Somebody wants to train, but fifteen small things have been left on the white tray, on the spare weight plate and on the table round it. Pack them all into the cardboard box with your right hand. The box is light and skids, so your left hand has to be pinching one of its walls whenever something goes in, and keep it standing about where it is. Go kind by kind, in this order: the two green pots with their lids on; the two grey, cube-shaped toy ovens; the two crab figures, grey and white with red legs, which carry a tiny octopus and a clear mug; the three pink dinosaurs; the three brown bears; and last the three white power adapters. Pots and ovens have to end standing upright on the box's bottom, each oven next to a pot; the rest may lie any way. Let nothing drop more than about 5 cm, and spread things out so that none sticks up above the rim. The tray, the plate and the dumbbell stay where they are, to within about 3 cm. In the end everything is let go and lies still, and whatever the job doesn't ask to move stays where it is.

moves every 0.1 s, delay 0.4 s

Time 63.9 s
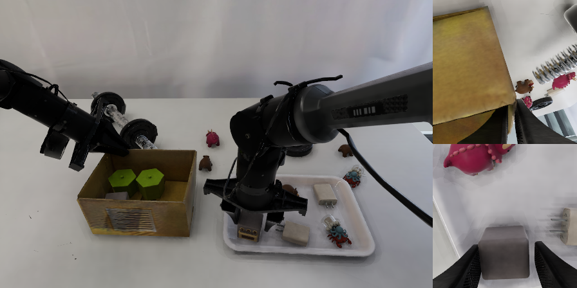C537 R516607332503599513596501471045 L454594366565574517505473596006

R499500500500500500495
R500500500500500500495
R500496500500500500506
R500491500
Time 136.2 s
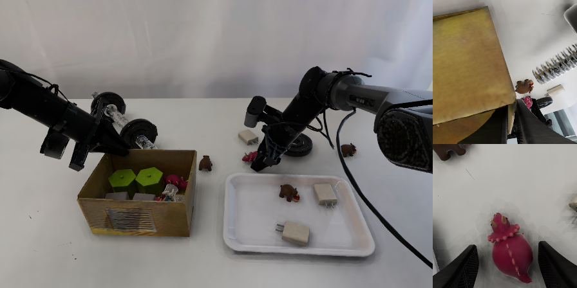C537 R524613381456589514534502594054 L454594366565574517505473596006

R497500500501500500492
R498500500500500500492
R500501500500500500492
R501500500500500500492
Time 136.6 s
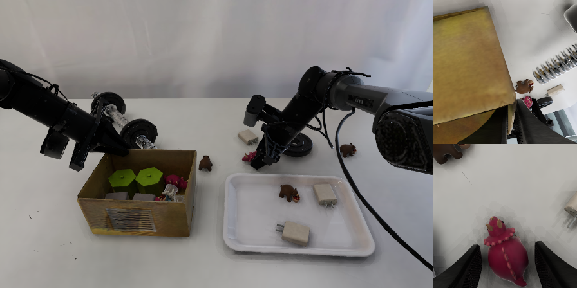C537 R523613382456588515534501594046 L454594366565574517505473596006

R501500500500500500492
R500500500500500500495
R500500500500500500495
R501496500500500500506
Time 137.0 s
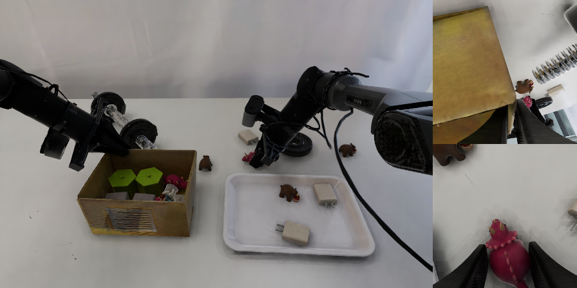C537 R523613382456588515534501594037 L454594366565574517505473596006

R501491500
R501492500
R500492500
R500492501
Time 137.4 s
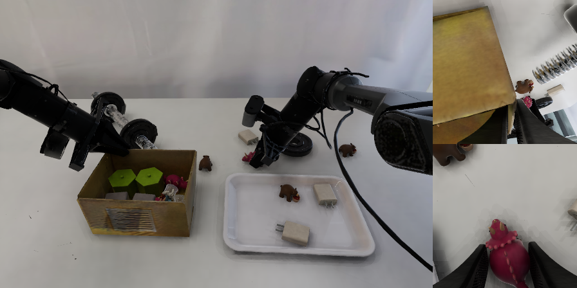C537 R523613382456588515534501594036 L454594366565574517505473596006

R501493501
R501493501
R501493500
R501494500
R501496500
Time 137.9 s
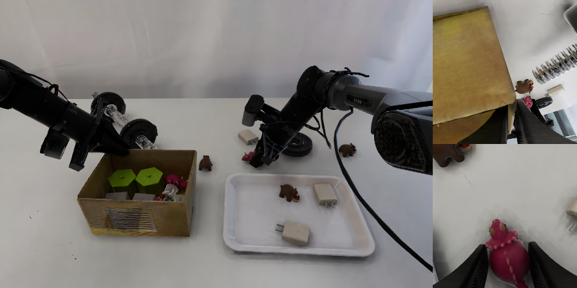C537 R523612382456588515534501594036 L454594366565574517505473596006

R501498500
hold
hold
hold
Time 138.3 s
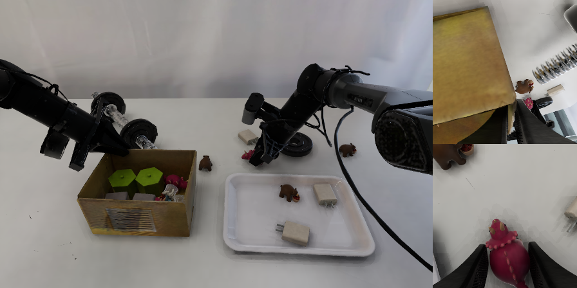C537 R522611382455588515534501594036 L454594366565574517505473596006

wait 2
R503489497
R505477495
R494465486501500497500
R483459477502499494500
R468461469502498492500
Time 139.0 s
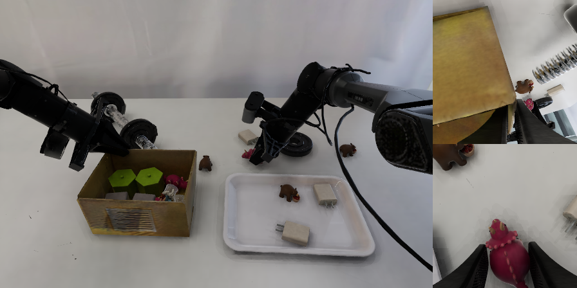C537 R523610382455588515533500594036 L454594366565574517505473596006

R456465464502497491500
R456474465502497492500
R462480468501498492500
R468485472501498493500
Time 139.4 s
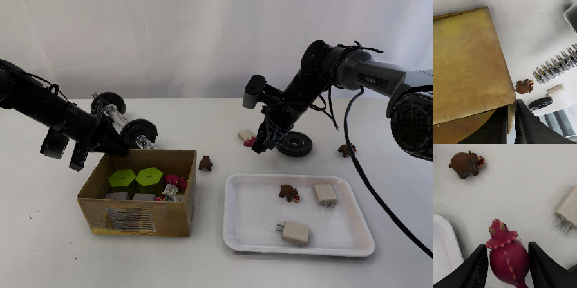C537 R520596378460590519534495594036 L454594366565574517505473596006

R471488474501499493500
R469490474502499494500
R467491474503499494500
R465494473503499495500
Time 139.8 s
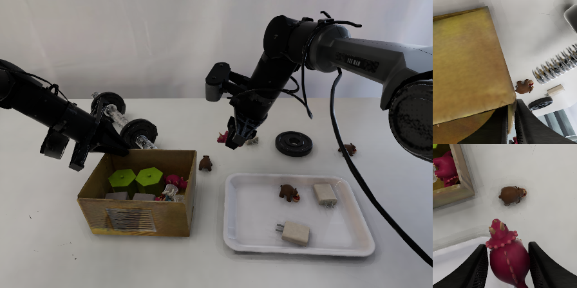C537 R507587368466592519529491595036 L454594366565574517505473596006

R465498473503499495500
R465501473503499495500
R465504473503499495500
R465506473503499495500
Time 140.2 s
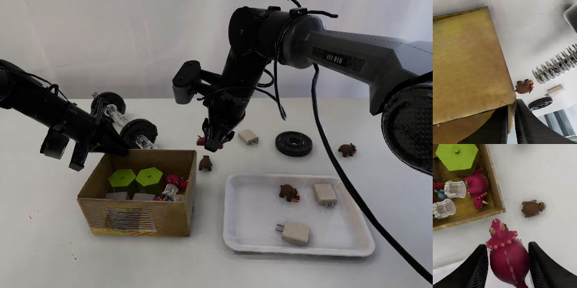C537 R497583360472594521527486595036 L454594366565574517505473596006

R465506474503499496500
R476517483501499496500
R487527491500500496500
R496533498498500496500
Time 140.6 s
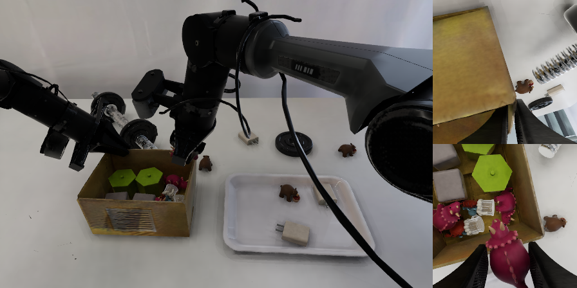C537 R485582350477594524524482595036 L454594366565574517505473596006

R498532501499500497500
R497523501
R496520501
R495518501
